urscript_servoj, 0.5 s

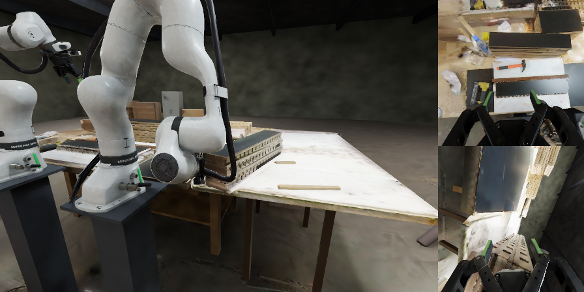R joints -60 23 -37 -159 77 96 77, 173 -517 72, 93 14 -33, 28 29 91, 91. L joints 4 -63 7 -160 1 125 11, 347 332 403, 48 -2 -88, -2 -100 1, 91. Camera -503 -818 355, 91 30 -27, 31 -95 0
servoj([-1.0421, 0.3960, -0.6467, -2.7828, 1.3450, 1.6742, 1.3421]) # right
rq_move(0) # right
servoj([0.0699, -1.0992, 0.1238, -2.7937, 0.0161, 2.1878, 0.2001]) # left
rq_move(1) # left

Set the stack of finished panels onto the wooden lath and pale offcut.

servoj([-0.9990, 0.0488, -0.7286, -2.8777, 1.2252, 1.7640, 1.5607]) # right
